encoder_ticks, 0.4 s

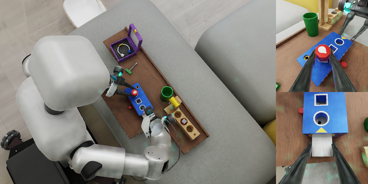R joints -81 -43 122 11 52 24 -8, 258 -107 72, 3 66 -75, 100 -5 0, 36. L joints -9 15 -29 -9 -12 -15 19, 258 8 113, 63 -70 -33, -74 -67 0, 26. Camera 101 -280 1145, 16 26 -95, 85 -53 0
1121,1553,3440,2171,2645,2325,1959,36,1948,2221,1715,1946,1913,1877,2265,26

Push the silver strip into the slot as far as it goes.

1122,1553,3438,2169,2644,2321,1956,41,1950,2218,1714,1951,1918,1882,2258,15
